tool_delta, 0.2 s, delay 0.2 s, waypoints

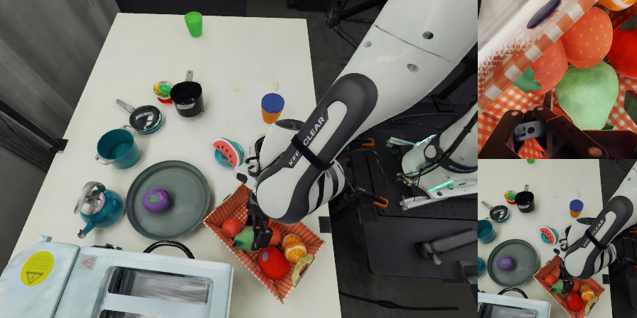R 35 691 117, -20 86 -47, 16 -44 -88, 76. Camera 746, 0 89 45, 100 0 0

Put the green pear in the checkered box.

R488524411500501500501
